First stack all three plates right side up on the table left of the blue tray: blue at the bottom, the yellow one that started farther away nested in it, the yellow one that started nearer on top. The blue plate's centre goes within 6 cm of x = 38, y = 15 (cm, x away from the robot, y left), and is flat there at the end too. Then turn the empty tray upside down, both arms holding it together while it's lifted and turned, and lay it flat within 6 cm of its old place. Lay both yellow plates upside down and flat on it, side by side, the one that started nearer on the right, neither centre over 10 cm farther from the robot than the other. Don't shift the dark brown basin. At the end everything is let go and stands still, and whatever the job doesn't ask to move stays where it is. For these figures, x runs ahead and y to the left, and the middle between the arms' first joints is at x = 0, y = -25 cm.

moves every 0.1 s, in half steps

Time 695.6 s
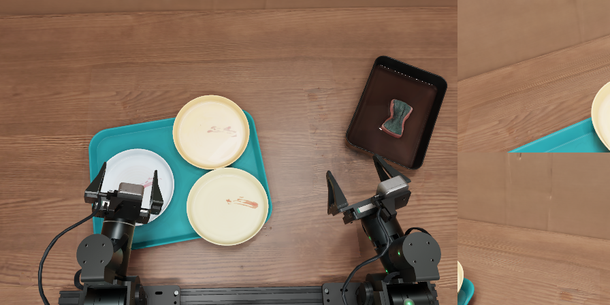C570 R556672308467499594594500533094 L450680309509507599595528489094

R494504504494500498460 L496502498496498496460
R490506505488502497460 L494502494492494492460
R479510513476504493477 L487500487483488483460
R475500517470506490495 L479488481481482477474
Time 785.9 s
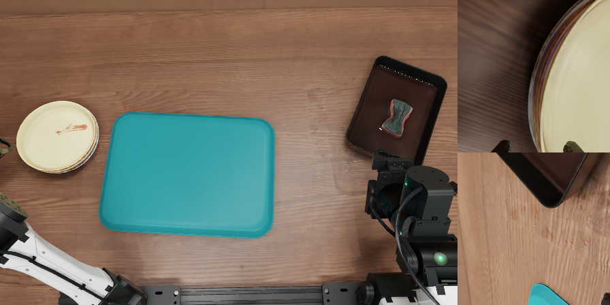C570 R570683310497565576502576435069 L373706327523592533582463544026

L516528505490500499500
L516526505492500500500
L516526505492500500500
L518526505492500500500
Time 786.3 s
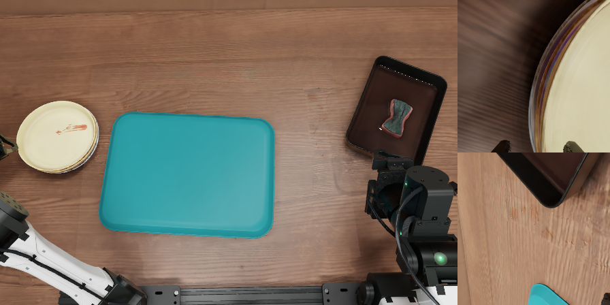C570 R570683310497565576502576435069 L374708328523592532582464544026

L518526505492500498500
L516520503492500498500
L514516501492500500500
L512512501494500500500
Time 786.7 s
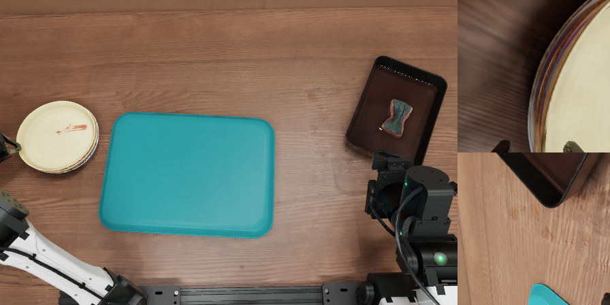C570 R570683310497565576502576435069 L374710328524592532582463544026

L512510501494500500500
L512508501494500500500
L510508501494500500500
L508506500
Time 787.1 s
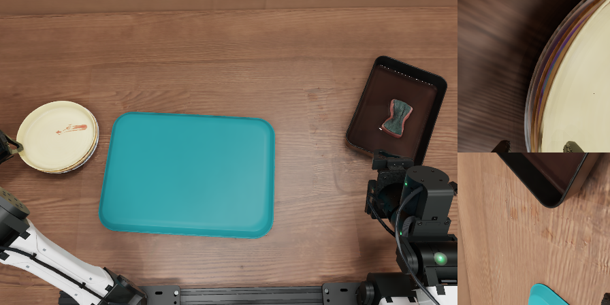C570 R570683310497565576502576435069 L375711328524592531582464544026

L504504500
L502504498
hold
hold
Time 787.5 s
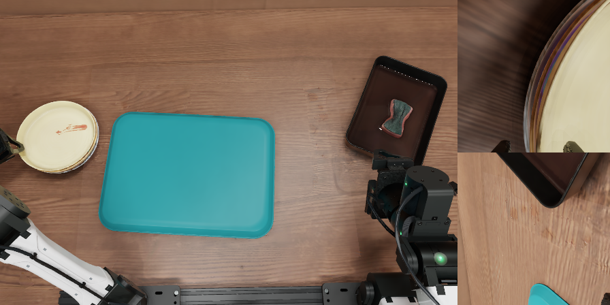C570 R570683310497565576502576435069 L375711328524593530582465545026

hold
hold
hold
L502500500500500500474
L502500500500500500474
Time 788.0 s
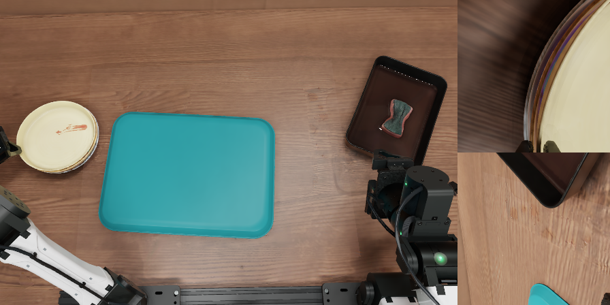C570 R570683310497565576502576435069 L376711328524593529582465545005

L502500500500500500493
L500498500
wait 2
L496474504502500502498
L494450508504500504498
L489426509506500506498
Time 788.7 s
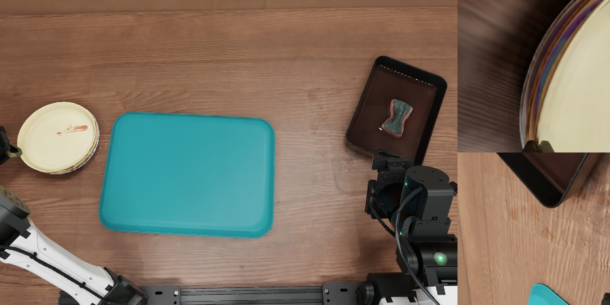C570 R570683310497565576502576435069 L377710327526593527581464546002

L483406515509500511498
L481410517511500511498
L483416517511500511498
L485432515511500511498
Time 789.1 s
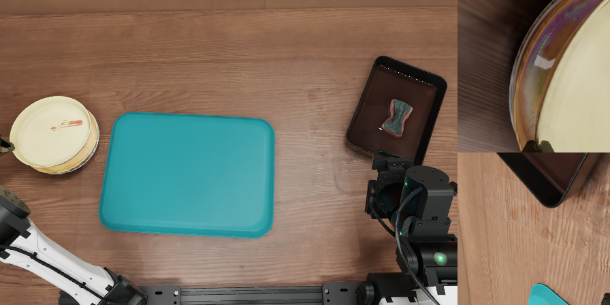C570 R570683310497565576502576435069 L376703328525593527581464546002

L487446515511500511498
L489454511510500509498
L489454511510500509498
L489454513509500511498
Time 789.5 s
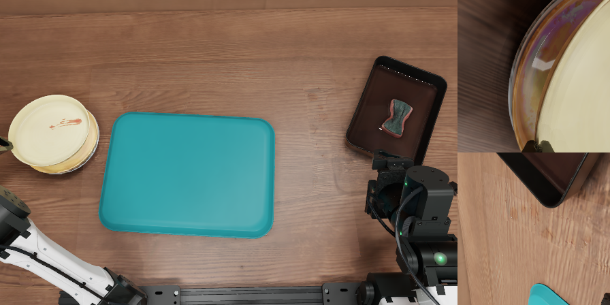C570 R570683310497565576502576435069 L376702328525593527581465546002

L487456513509500511498
L491462510510500509498
L494468506508500506498
L496476504506500504498
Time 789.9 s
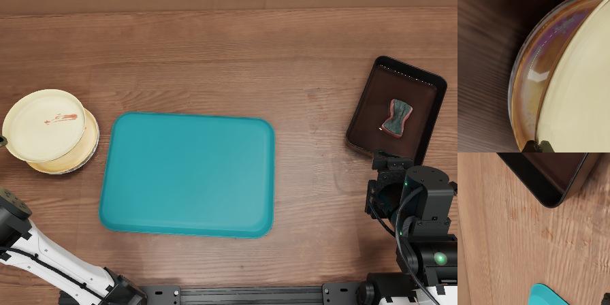C570 R570683310497565576502576435069 L374698329521593530583466545002

L498490502
hold
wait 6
L502502498
L502502498
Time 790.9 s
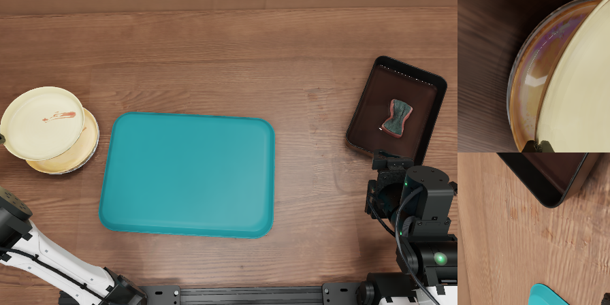C570 R570683310497565576502576435069 L374697330521593531583466544002

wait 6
L506496500504504502498
L512490503508506506498
L522476507515514515498
L527462516523522523498
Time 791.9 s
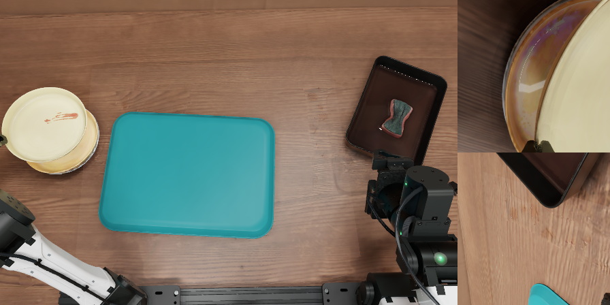C570 R570683310497565576502576435069 L376695329518592535585468541002

L539454520526528528498
L545452523528532530498
L549458519528532528498
L553462517528532528498
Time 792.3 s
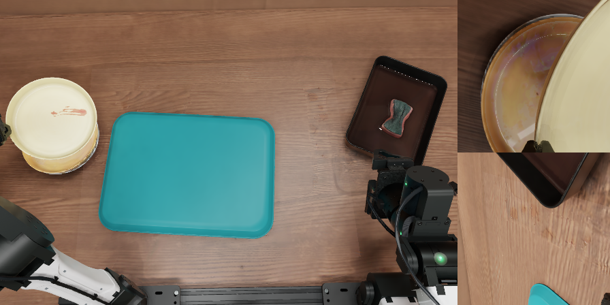C570 R570683310497565576502576435069 L383687332509587548594477524002

L559464515526532528498
L563464516526532528498
L567464516526532528498
L567466516526530528498
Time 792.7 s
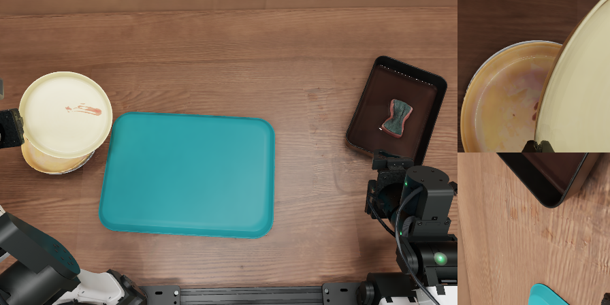C570 R570683310497565576502576435069 L393680334504579561599491506002

L571470514526530528498
L575472512526530528498
L580474510526530528498
L580474510526530530498
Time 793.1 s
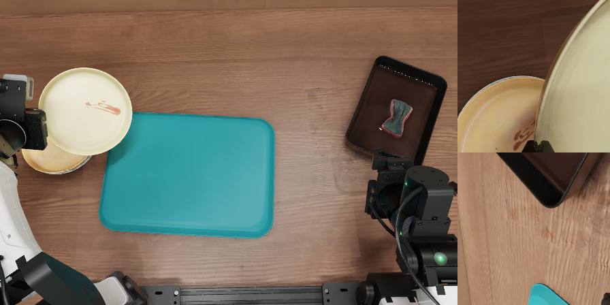C570 R570683310497565576502576435069 L405673336502568573599507491002

L580478510524528529498
L582482509524528529498
L582488507522526529498
L578492504522524529498
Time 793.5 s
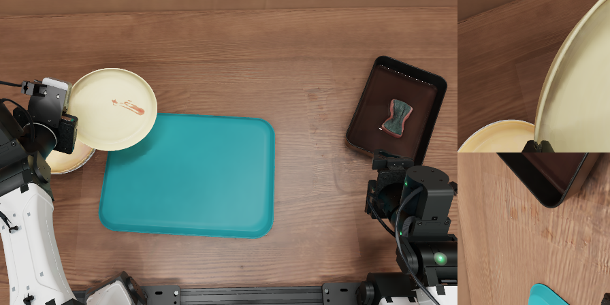C570 R570683310497565576502576435069 L421668337506555583594525476002

L548500503513514521498
L546500503513512521498
L554498505517514525498
L542500504513510521498
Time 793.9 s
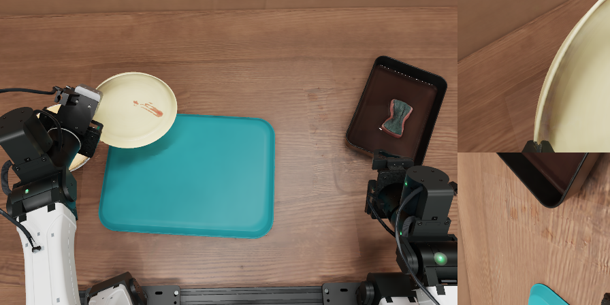C570 R570683310497565576502576435069 L432666337511546588588537469002

L544498502515510523498
L552498505519510527498
L544502504513508523498
L544502502515508523498
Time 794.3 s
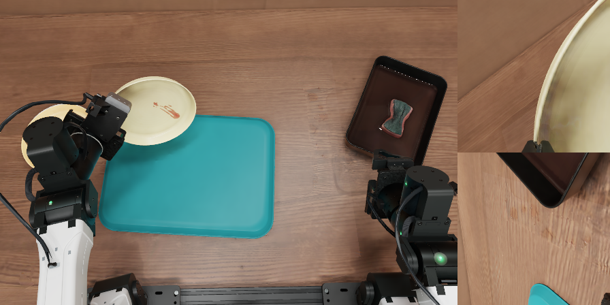C570 R570683310497565576502576435069 L443664336515538591580550466002

L550500505519510527498
L542504502513508523498
L544502502515508525498
L552502503521510527498
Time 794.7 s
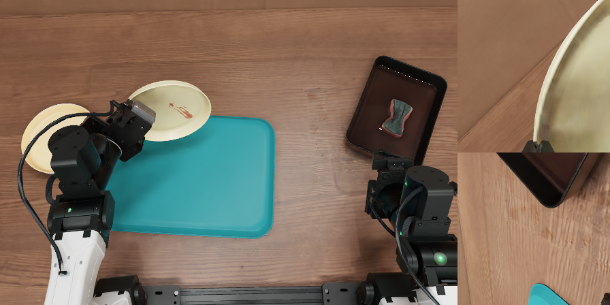C570 R570683310497565576502576435069 L453663336521529593570562465002

L540504502517506523498
L542510500517506523498
L548508503521508527498
L566510500524514531498
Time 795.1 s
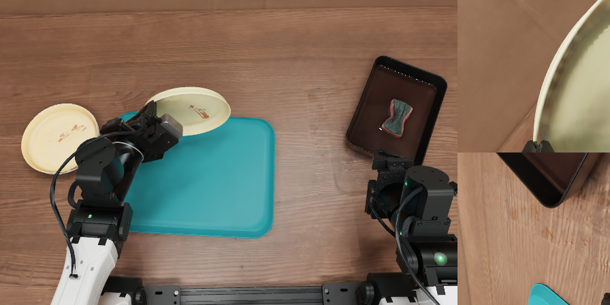C570 R570683310497565576502576435069 L464662335529519594559573467002

L570512498524514533498
L568520498524514535498
L564530500524512535498
L562536499524512537498
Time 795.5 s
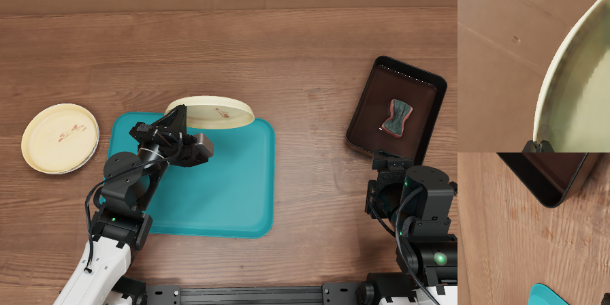C570 R570683310497565576502576435069 L479661332541507591543586474002

L562538497524512537498
L560538497524514537498
L560538495524514537498
L556540495526514538498
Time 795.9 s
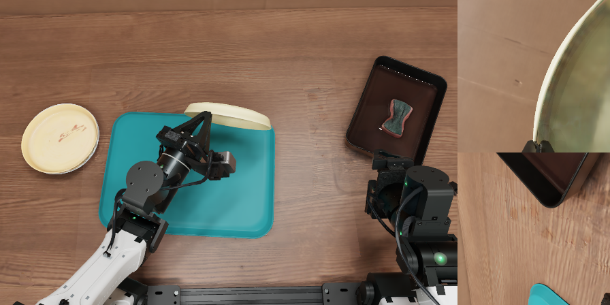C570 R570683310497565576502576435069 L490664330551499586527595485002

L556542493526516538498
L552546493524516537498
L549544491522518535498
L539536492518514529498
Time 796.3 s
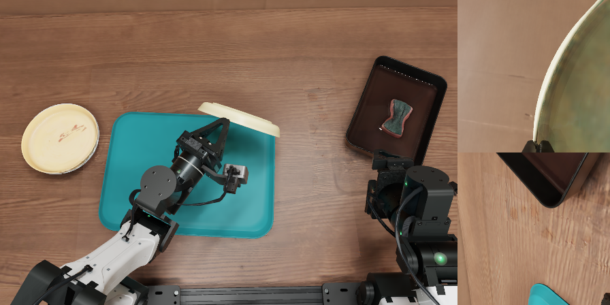C570 R570683310497565576502576435069 L498668328559496580511599497002

L528538494513510523498
L522538497509508517498
L518540499505506512498
L516538499503504510498
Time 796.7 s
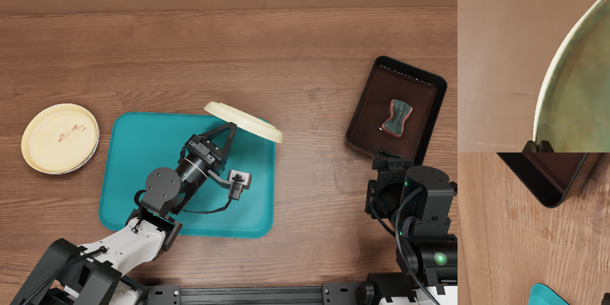C570 R570683310497565576502576435069 L501671327564495577504600503002

L512534499501502510498
L508532502500500508498
L504532504
L504534504
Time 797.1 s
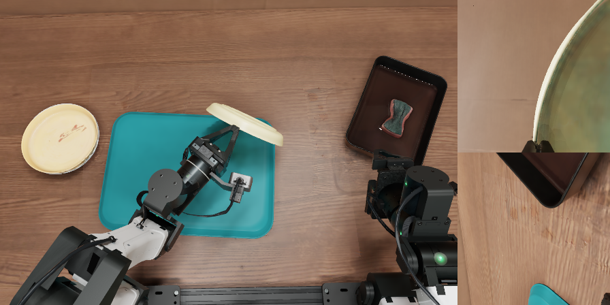C570 R570683310497565576502576435069 L502673327565495576502600505002

L504534502
L502526504
L502520504
L502516504
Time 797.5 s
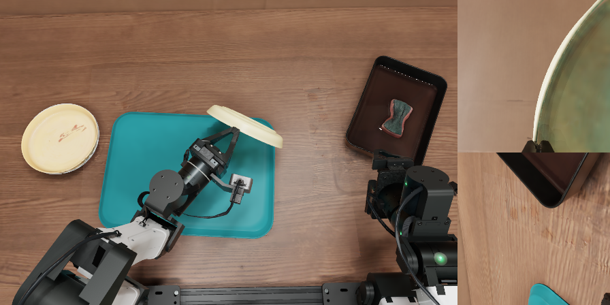C570 R570683310497565576502576435069 L503675327565496576501600505002

L502516504
L502516504
L500514504
L498506504
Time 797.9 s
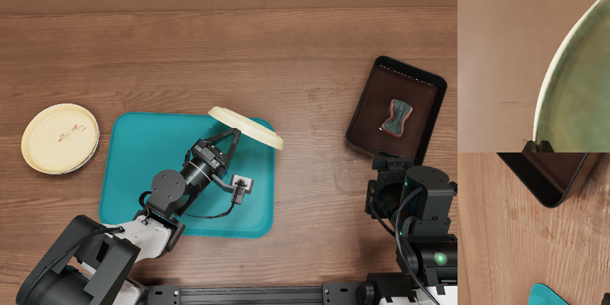C570 R570683310497565576502576435069 L503677327566497575500600504002

L498504502
hold
hold
hold
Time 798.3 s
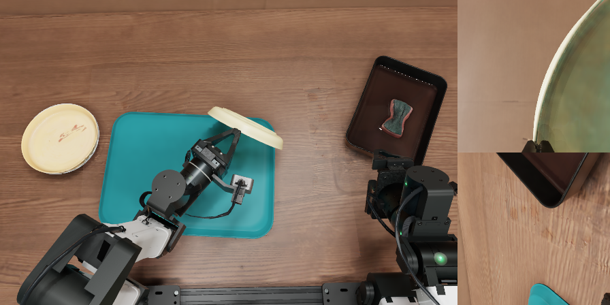C570 R570683310497565576502576435069 L503677327565497576500600504002

hold
hold
hold
hold
L500502500500500500535
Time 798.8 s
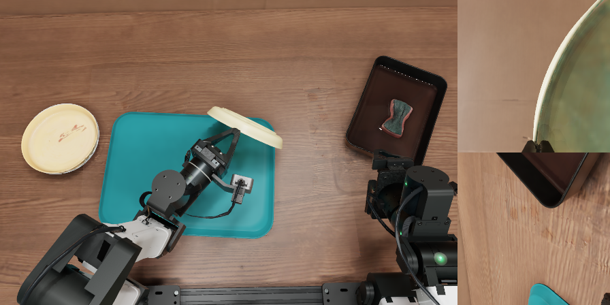C570 R570683310497565576502576435069 L503677327565497576500600504009

L500500500500500500534
L500502500498500500520
hold
hold
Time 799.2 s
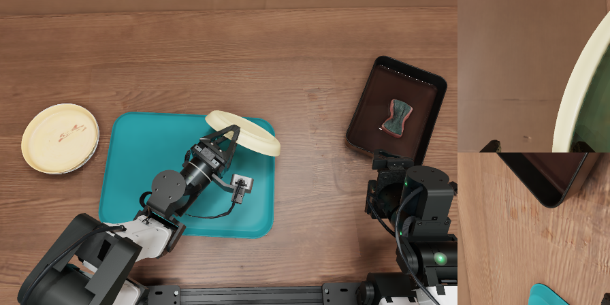C570 R570683310497565576502576435069 L503677327565497576500600504035

hold
L498500496500494498500
L494500492500488498500
L487502483500476496500
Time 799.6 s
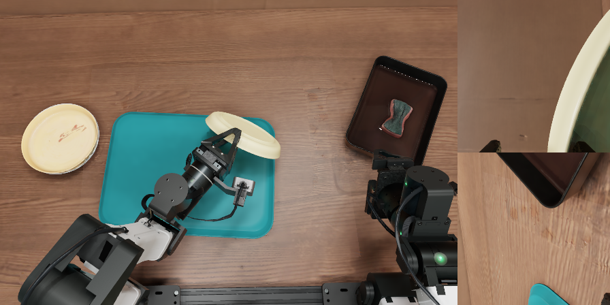C570 R570683310497565576502576435069 L503679325563498578499600503035

L477500479502466492500
L467510474498464496500
L459526476490466499500
L455540473482476507518
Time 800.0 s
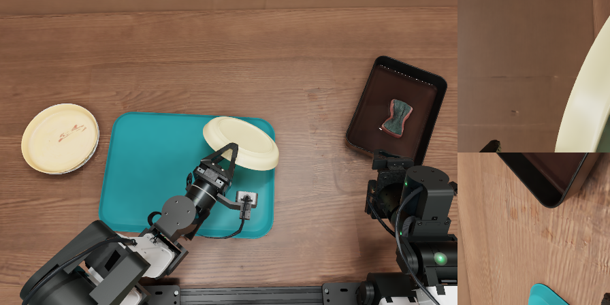C570 R570683310497565576502576435069 L501684319553503585496600499040

L458544470475484509518
L466544468473490509509
L476542471474492507500
L481550475471494508500
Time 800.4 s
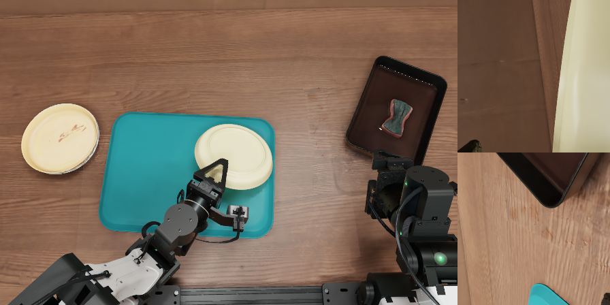C570 R570683310497565576502576435069 L495696313547525585485597479054

L485554479471496508500
L489552483469496508500
L491550485467498510500
L497522488472498506500
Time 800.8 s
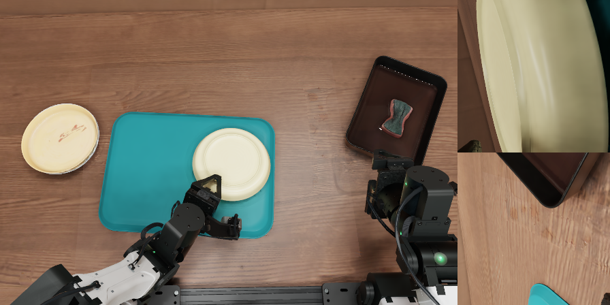C570 R570683310497565576502576435069 L490711307539551577472586458054

L504492492480498501500
L504472492488498493500
L503468484490498493500
L501460478494500492500
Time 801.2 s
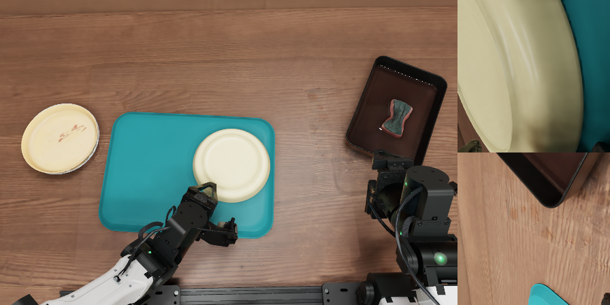C570 R570683310497565576502576435069 L487712303535562570468579447054

L501452478499500490500
L505424486503500488500
L508402494503498488500
L514394507507498486500
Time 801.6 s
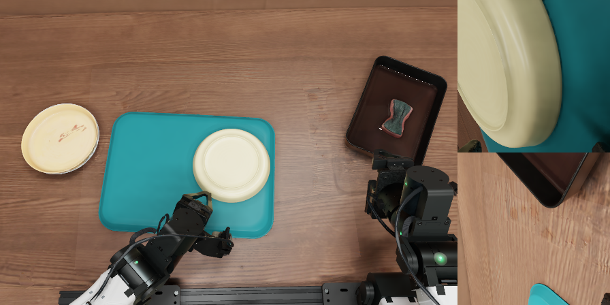C570 R570683310497565576502576435069 L485706297535565567466576444054

L517402513509496484500
L513434511507498488500
L511454511505498490500
L509464511504498492500
